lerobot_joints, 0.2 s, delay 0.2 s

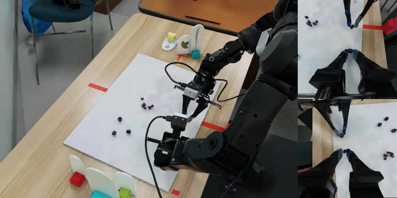R joints 18 25 -60 77 14 31 -14, 219 45 54, 13 73 -67, 99 -17 1, 9. L joints -25 -44 69 58 -2 -39 -31, 217 114 30, 7 -77 -64, -100 -9 0, 13. Camera 58 711 870, 28 -63 -73, -91 -40 0
{"right_j1.pos": 18.1, "right_j2.pos": 24.8, "right_j3.pos": -60.4, "right_j4.pos": 76.9, "right_j5.pos": 13.9, "right_j6.pos": 30.5, "right_j7.pos": -14.4, "right_grip.pos": 9, "left_j1.pos": -24.5, "left_j2.pos": -44.5, "left_j3.pos": 69.4, "left_j4.pos": 57.6, "left_j5.pos": -2.1, "left_j6.pos": -39.0, "left_j7.pos": -31.2, "left_grip.pos": 14}

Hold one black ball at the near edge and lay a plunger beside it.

{"right_j1.pos": 20.8, "right_j2.pos": 19.7, "right_j3.pos": -65.9, "right_j4.pos": 70.3, "right_j5.pos": 13.6, "right_j6.pos": 27.7, "right_j7.pos": -11.7, "right_grip.pos": 0, "left_j1.pos": -24.7, "left_j2.pos": -43.0, "left_j3.pos": 69.7, "left_j4.pos": 55.5, "left_j5.pos": -1.6, "left_j6.pos": -39.0, "left_j7.pos": -31.9, "left_grip.pos": 0}
